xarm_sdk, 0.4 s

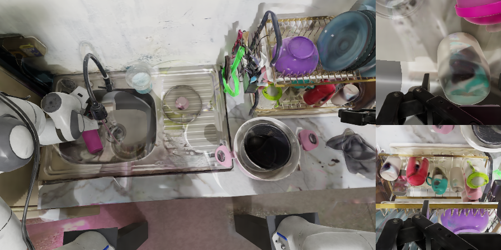R 347 -447 541, 47 -1 -89, 1 100 0, 87. L 596 451 66, 28 2 -96, -9 100 -1, 88. Camera 164 9 1101, 30 -2 -95, -7 -100 0
right.set_servo_cartesian([347.1, -446.9, 540.7, -179.7, 27.7, 179.8])
right.set_gripper_position(848)
left.set_servo_cartesian([596.2, 451.4, 65.7, -179.5, 16.2, -174.7])
left.set_gripper_position(850)

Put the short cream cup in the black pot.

left.set_servo_cartesian([596.2, 451.3, 65.8, -180.0, 16.0, -175.2])
left.set_gripper_position(811)
